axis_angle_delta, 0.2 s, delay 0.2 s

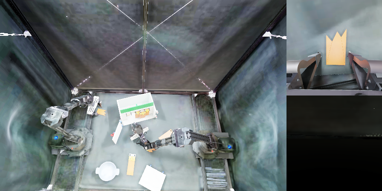R 134 67 25, 81 53 -25, -55 84 -2, 12. L 249 349 13, -3 -22 -98, -98 22 -2, 59. Camera -238 6 1242, 46 0 -89, 2 -100 2

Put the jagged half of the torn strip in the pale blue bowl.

right position: -0.9 -0.6 0.8; rotation: 0.25 0.77 0.58 0.9; gripper: 1.2
left position: -0.3 0.1 -0.6; rotation: 0.38 0.60 -0.70 0.4; gripper: 5.8
